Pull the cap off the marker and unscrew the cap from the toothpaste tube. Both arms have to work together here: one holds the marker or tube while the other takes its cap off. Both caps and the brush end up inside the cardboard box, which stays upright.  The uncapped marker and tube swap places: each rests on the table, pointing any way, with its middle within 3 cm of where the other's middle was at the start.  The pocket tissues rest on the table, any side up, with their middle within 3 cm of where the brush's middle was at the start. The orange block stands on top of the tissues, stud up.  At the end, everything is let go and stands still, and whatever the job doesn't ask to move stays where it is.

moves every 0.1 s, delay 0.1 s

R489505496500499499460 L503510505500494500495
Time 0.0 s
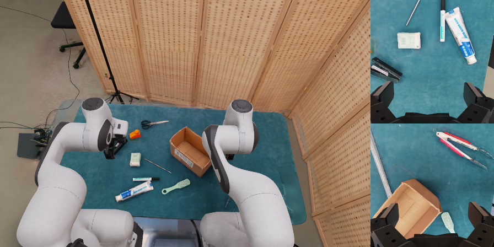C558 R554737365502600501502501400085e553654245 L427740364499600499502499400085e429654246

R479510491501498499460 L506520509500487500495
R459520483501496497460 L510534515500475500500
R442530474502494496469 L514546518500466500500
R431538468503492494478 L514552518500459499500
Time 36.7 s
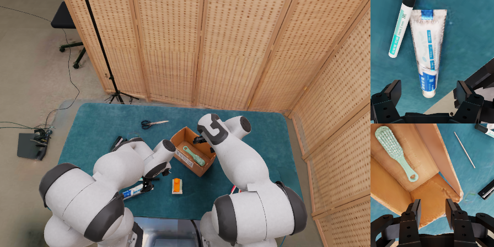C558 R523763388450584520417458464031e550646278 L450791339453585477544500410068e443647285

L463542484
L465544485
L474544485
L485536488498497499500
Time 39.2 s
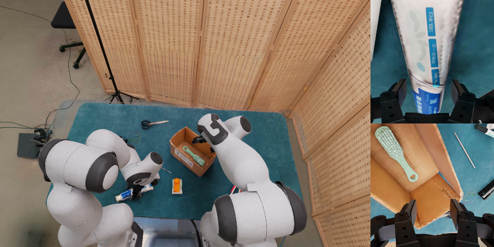C558 R523763388450584520417458464047e550646278 L436810333453585476544499410050e433651308

R500500500500500500505 L499499499501500500460
L499499499500500500463
L499499498500500500465
L499499498500500500465
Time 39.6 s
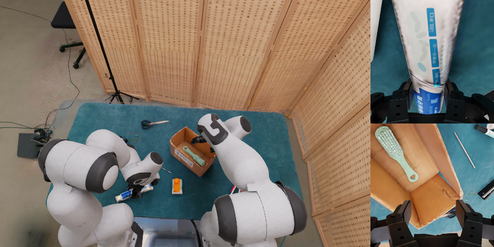C558 R523763388450584520417458464056e550646278 L436810333453585476544500410036e434650308

L499499498500500500465
hold
hold
hold
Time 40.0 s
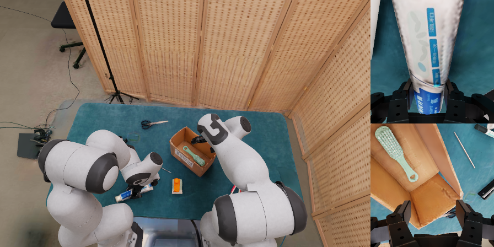C558 R523763388450584520417458464056e550646278 L435810333453585476544500410036e434650308

hold
L501498495
L502497489
R490503492500502504500 L502484489501499500490
R480506483499504507500 L501472493501498499490
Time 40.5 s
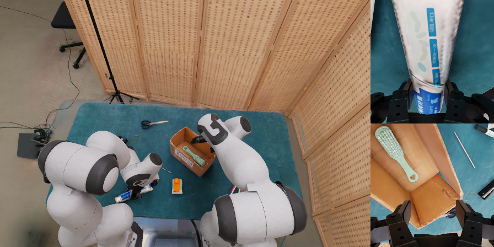C558 R523763388449584520417458464056e550646278 L436810331453585475546500411036e435650305

R460507467497509517500 L501463506507490496490
R444507453495512525500 L500459517512482495490
R435502444494514532500 L500461524515475493490
R434496440493515536500 L500466526514470492490
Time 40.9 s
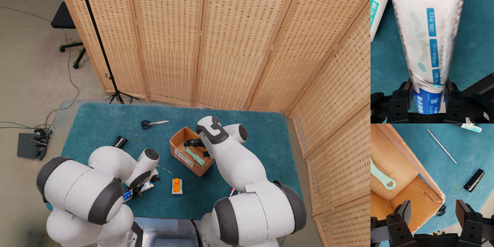C558 R510765382436574521423441475056e550646277 L438802332463589473560501420036e441647289

R433492442491515537500 L501471524511466490490
R434490446490514538500 L503475521508464489490
R439496461492511531500 L505478518505463488490
R444504475494508525500 L507479518502462488490
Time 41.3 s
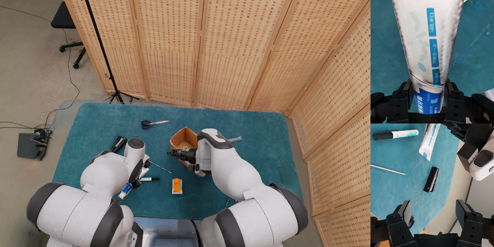C558 R487763367415547525450414493056e550646275 L438794340481595477585504447036e442647275

R455512491496506515500 L508479518500460488490
R461518502498504509500 L508478519497459487490
R470519508500503504500 L507478519495458487490
R473517511 L507477519493458487490
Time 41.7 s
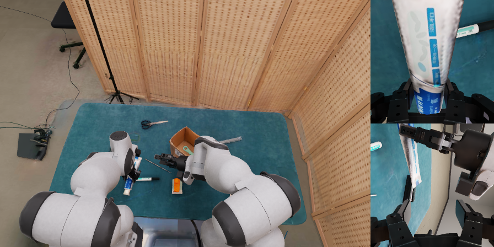C558 R473764363409532527467406500056e548646282 L438789345502597477598494484036e440647272

R478515510 L508477520490458487490
R482513508 L509477520488459486490
R486511505 L511478521486459486490
R489510504502501498500 L513480523484460485490
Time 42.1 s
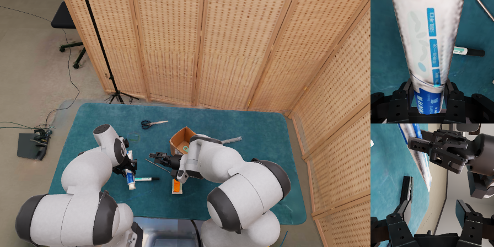C558 R467766366409530527469405501056e546647291 L439783350523595478595483526036e439647274

R494509502502501498500 L516482525481460485490
R497508501502501497500 L518483526479461484490
R499508501503501497500 L520484529477462484490
R500507500503501497500 L521485531475463483490
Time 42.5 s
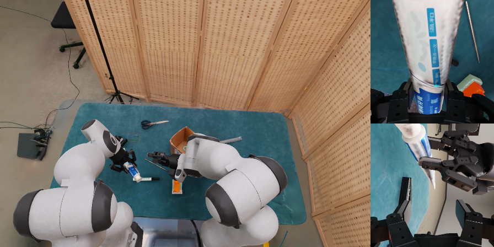C558 R465767366408529527470405501056e545647293 L441778356542588479574479564036e436646279

R501507500503502497500 L523487533474465483490
R501507499502502497500 L525488535473467484490
R501507499502501497500 L524491533476474486490
R501505499 L523492531479479487490
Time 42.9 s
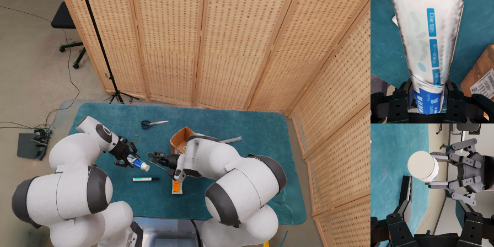C558 R464768367409530528469405500056e544647294 L447774364560578480544488589036e432646288

R501503500 L517494523485487490490
R502501501 L512496515489493492490
L508496509493497494490
L507496506494499494490
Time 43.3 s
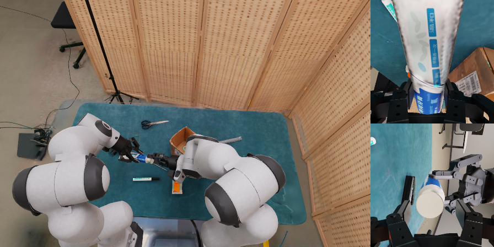C558 R464769366409531528467406499056e544647294 L450773369566572480532497595036e429647295

L506495505495499495490
L506495504496499495490
L504497504497499496490
L503499503498500497490
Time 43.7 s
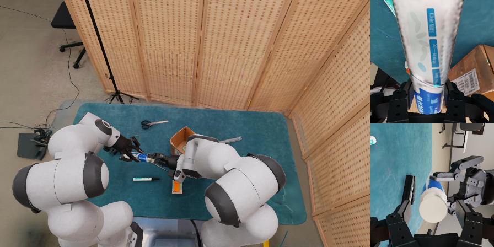C558 R465769366409531529467406500056e544647294 L452772370568570479531499595036e428647296

L501500502
hold
hold
hold
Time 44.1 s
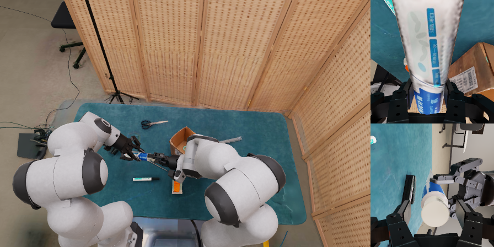C558 R465769367410531529467406500056e544647294 L452772371570568478530500595036e427648299

hold
hold
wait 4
R500498501500500500460
R500497502500500500460
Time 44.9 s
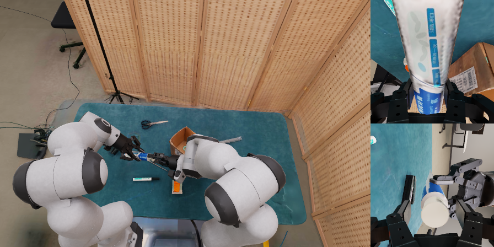C558 R465769366409531529467406500054e544647294 L452773371570568478530500595036e427648299

R500497502500500500460
R500498502500500500460
R500498502500500500465 L500500498
R500499501499500500471 L500500497
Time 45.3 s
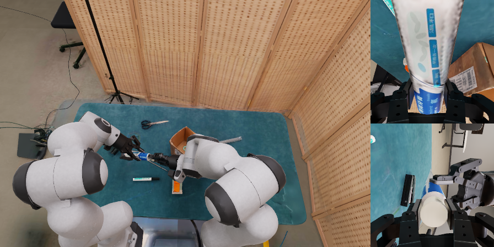C558 R465768367409531529467405499029e544647294 L452772371570568478530500595035e427648298

R501499501499500500471 L500501497
R501499501499500500471 L500501497
R501499501506498498490 L500501497
R501499501512496497490 L500501497
R501499501527491492490 L500501498
R501499502540487489490 L501501498
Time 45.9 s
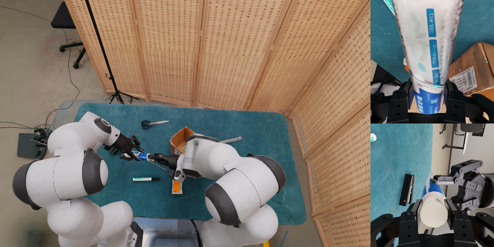C558 R465768367409531528466406493029e544647294 L452772371570568478530500595035e427648298

R502499502550483486490 L501501498
R502499502556481484490 L501501498
R502499502558481484490
R502499502558481484490
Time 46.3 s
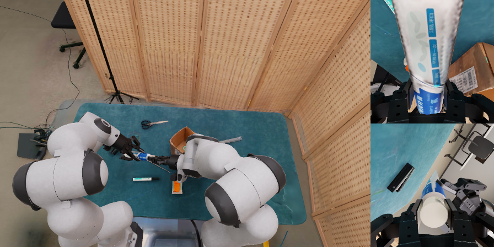C558 R465768366409531528458427446029e544647294 L452772370570568478530500595035e427648298

R503498502556482485490
R504498502554483485490
R505498502550484487490
R506497502547485488490
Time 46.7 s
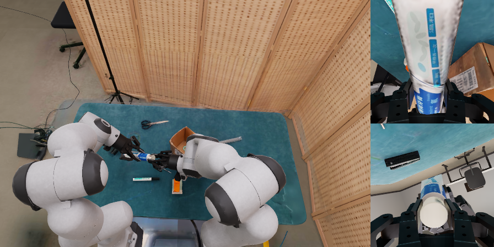C558 R465768366409531528464474411029e544647294 L452772370570569478530500595035e427647298

R506497501544486488490
R507496501542487489490
R507496500540487490490
R508496500540488490490
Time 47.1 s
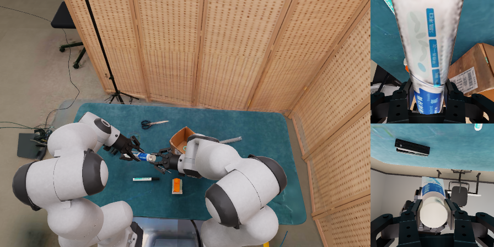C558 R466768366409532528477518404029e545647293 L452772370569569478530500595035e427647298

R510495499538488491490
R512494499536489491490
R517492498531491493490
R521491497527493494490 L498500501
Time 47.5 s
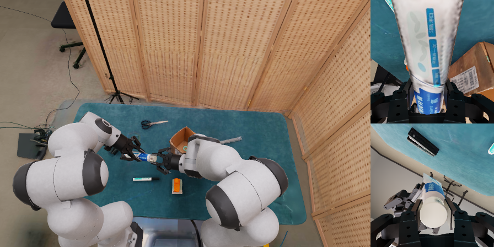C558 R467768366409532527493553415029e545647291 L453772370569568478531500595035e427647298

R519491498518496497490 L497500501
R515493499511498499490 L497500501
R511494500507500500490 L497500501
R508495500505500500490 L497500501
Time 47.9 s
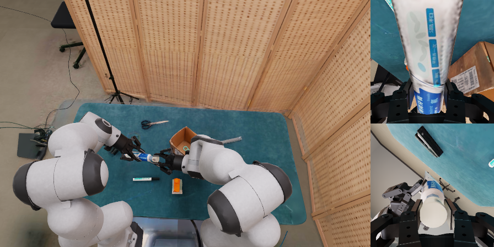C558 R470767365409532527501565424029e546647288 L453772370569568477531500595035e427647298

R506496500504500501490 L498500501
R505497499 L498500501
R503498497 L498500502
R501500495 L498500503
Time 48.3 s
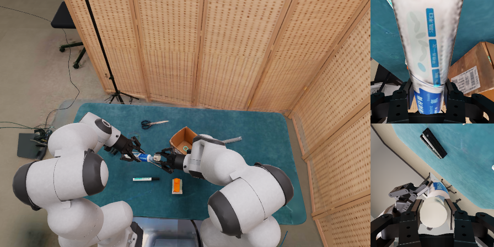C558 R472766366410531529500568427029e546646287 L453772369569568477531500595035e427647298

R499501495 L498500503
R499500496 L498500503
R499500498 L499500503
L499500503
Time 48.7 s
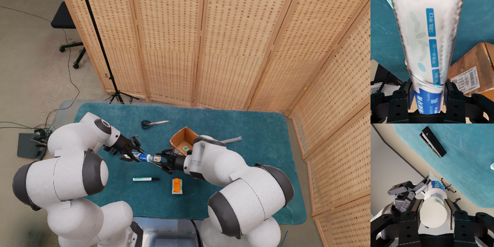C558 R472766365409531529500569427029e546646287 L452772369570568477531500595035e427647298

L500500503
R511497499499500498490 L500500503
R523493497499500496490 L500500503
R543492510499498486490 L500500502
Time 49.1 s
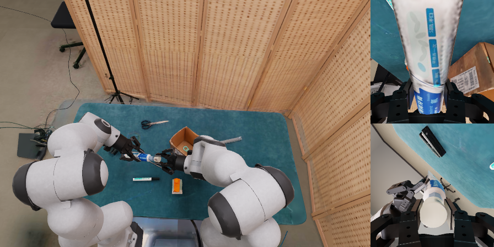C558 R473766364409531528502569428029e547646285 L452772370570568478531500595035e427647298

R559491524498497477490
R564493539498495467490
R561494549498495463490
R552499554498493460490
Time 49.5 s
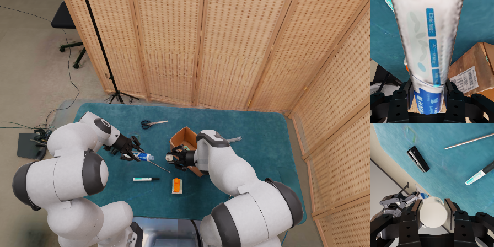C558 R490766368417553520524564427029e548646277 L452772370570568478531500595035e427647298

R545505555497492460490
R539514553495491461490
R534522552494491463490
R527533549494492468490
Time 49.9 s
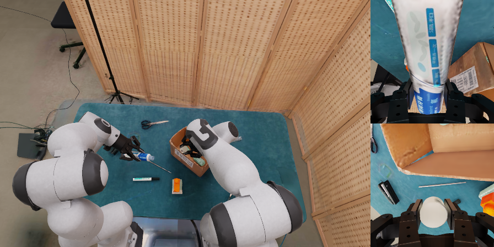C558 R507766378446583509556544430029e547646278 L452772370569568478531500595035e427647298

R521540547494493472490
R509549539494495478490
R499554532495496482490
R488557525497498490490
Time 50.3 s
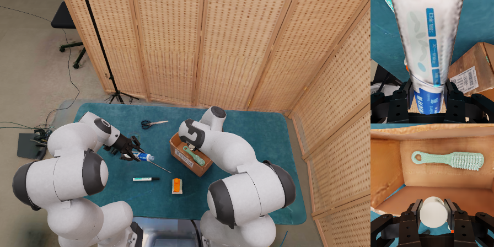C558 R517776386474597498574518435029e547647292 L452772370570568478531500595035e427647298

R481558519498500496490
R479554516
R480551515500503502490
R481543514501503502490
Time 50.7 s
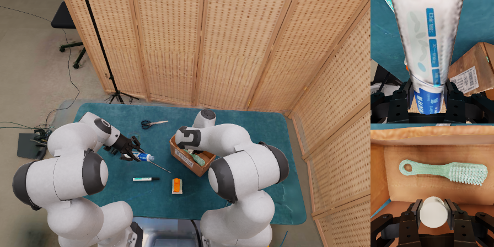C558 R516791388482598494577511437029e549651308 L452772370570568478531500595035e427648298

R482536514501503502490
R483529514502503501490
R484523514502503501490
R485519514502503501490
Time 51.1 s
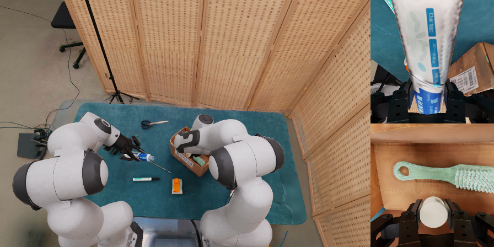C558 R513800388481598494576511436029e550654317 L452772370570568478531500595035e427648298

R487516513502503501490
R489513514502503501490
R490510513502503501490
R491508513501503501490
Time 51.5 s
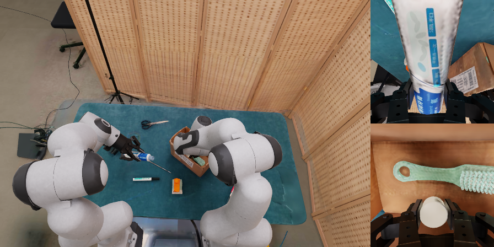C558 R512803388481598494576511436029e550656320 L452772370570568478531500595035e427648298

R491507513501503501490
R491507513502503501490
R492507513501503500490
R493507511
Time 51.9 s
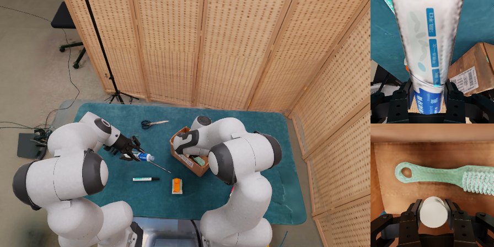C558 R512804389480598495576512436029e550656321 L452772370569568478531500595035e427648298

R495506508
R498504505
R500501502
hold
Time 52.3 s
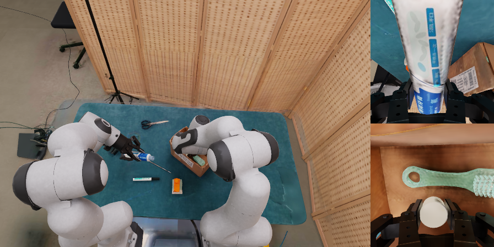C558 R510806391480598495575512434029e549658324 L452772370569568478531500595035e427648298

R501497499
R501497498
R501497498
R501497498
R501497498
R501497498
R501497498
R501498498
R501498498
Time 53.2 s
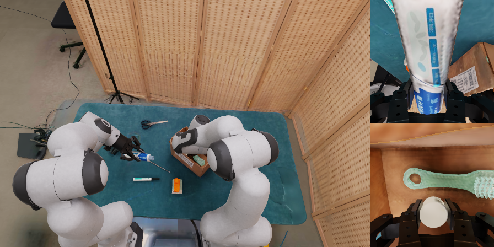C558 R510805392480598496575512434029e549658324 L452772370569568478531500595035e427648298

R501499497
R501500497
R501500497
R501500497
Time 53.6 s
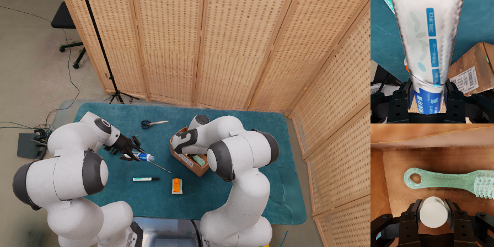C558 R510805392480598496575512434029e549658324 L452772370569568478531500595035e427648298

hold
hold
hold
hold
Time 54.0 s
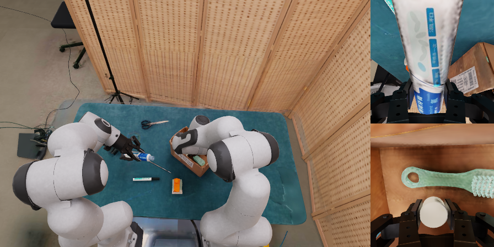C558 R510805391481598496575512434029e549658323 L452772370569568478531500595035e427648298

hold
R500500500500500501514
R500500500500500501514
R500499500500500501514
R500499500500500501508
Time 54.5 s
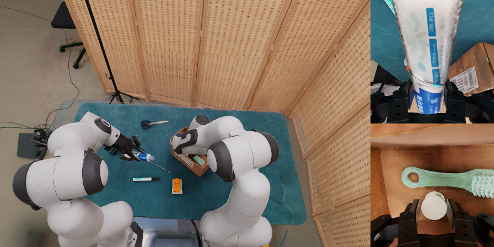C558 R510805391481598496575512434038e549658323 L452772370569568478531500595035e427648298

R503485501
R505471501
R510451502
R513436503
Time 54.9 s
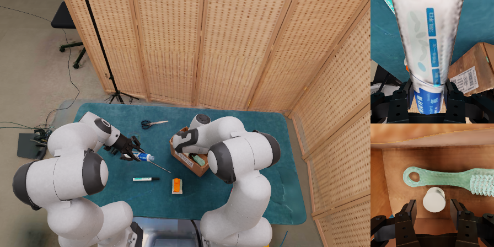C558 R511802391480598495574512434042e549656320 L452772370569568478531500595035e427648298

R511428499501501500500
R507425494500504500500
R487433474499512500500
R470442457497520500500
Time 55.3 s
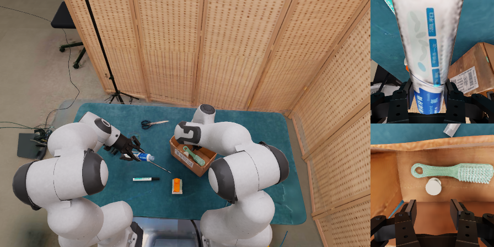C558 R514782392480598496572511431042e548650304 L452772370569568478531500595035e427648298

R453461439496529499500
R443475429495534498500
R439494426495537498500
R439506427494539498500
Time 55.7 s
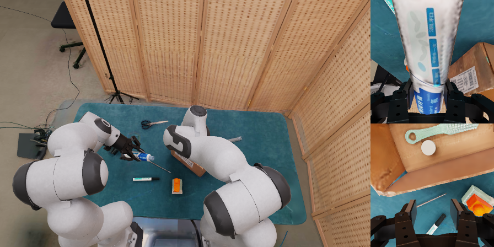C558 R499770377479598496550507414042e544647285 L452772370569568478531500595035e427648298

R444523437495537499500
R448537448497534500500
R460544467498526500500
R470546481498520501500
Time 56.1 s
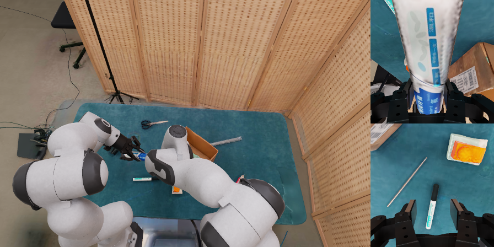C558 R481776357481598498518502402042e540647276 L452772370569568478531500595035e427648298

R480534494497512503500
R486522501497507503500
R489511505498503503500
R490505507
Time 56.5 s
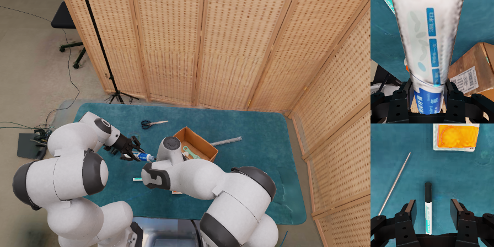C558 R478785353481598499505500400042e539647282 L452772370569568478531500595035e427648298

R490501506
R489500506
R490500505
R492501503
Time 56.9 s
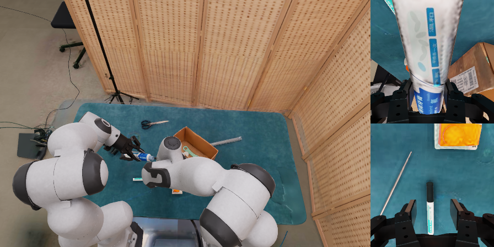C558 R477786354480598499504500400042e539647285 L452772370569568478531500595035e427648298

R495502502
R498502501
R501501500
hold
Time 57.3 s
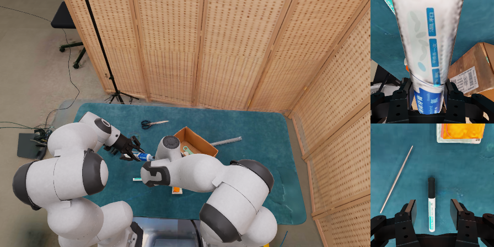C558 R475786354479598499504499400042e538648287 L452772370569568478531500595035e427648298

R502499500
R502499500
R502499500
R502499500
R502499500
R502499500
R502499500
R497511500 L488503497501503502490
R493523500 L475506494503506504490
R488542499 L455511490506515508490
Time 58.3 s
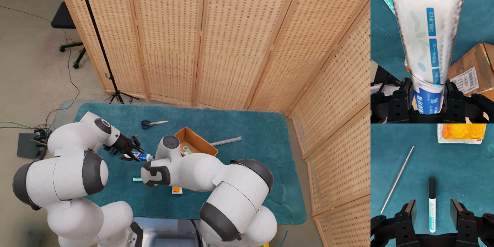C558 R475787355479598500504500400042e539648290 L451773370568569477532500595035e427648298

R484559495 L439513487508522510490
R483562493496501502500 L439512488508521508490
R484560492495501503500 L446511490506518506490
R486549494495501502500 L466507493504511503490
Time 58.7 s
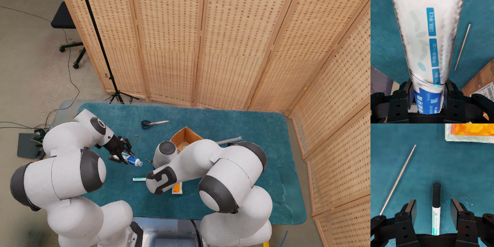C558 R472798355481598502505503400042e538651306 L436776367556577471547499588035e425648298

R486537497497501501500 L482505496502507501490
R487525500 L492502498502505499490
R489518501 L495501498501504499490
R492512501 L496501498501503499490
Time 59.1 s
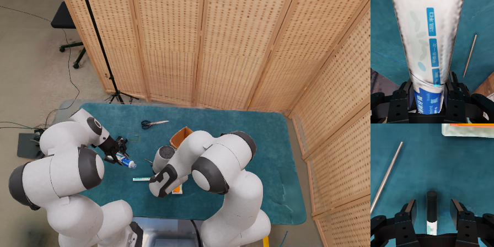C558 R470809354480598499505500400042e534657318 L430778366553579469552498585035e424648300

R494508501 L496500498501503499490
R496507501 L496500499
R496506501 L497500499
R497506501 L498499499
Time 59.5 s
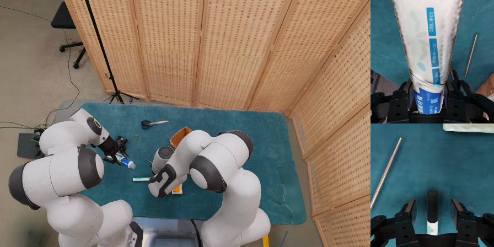C558 R469810354480598499505500400042e533658319 L430778366553579469554497584035e424648300

R497506500
R497505500
R497504500 L502499499
R498502500 L502499499
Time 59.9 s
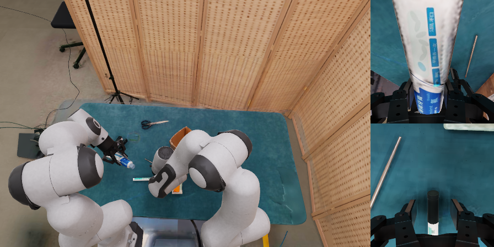C558 R469811354480598499505500400042e533659320 L429778366553579469555496584035e424648300

L502499499
hold
hold
hold
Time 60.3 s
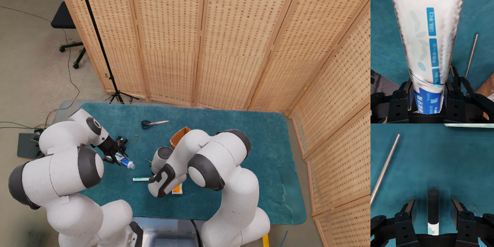C558 R468811354479598499504500400042e532659321 L429778366553579468555496583035e424648300

hold
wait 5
R501499500500500500460
R501499500500500500460
R501499500500500500461
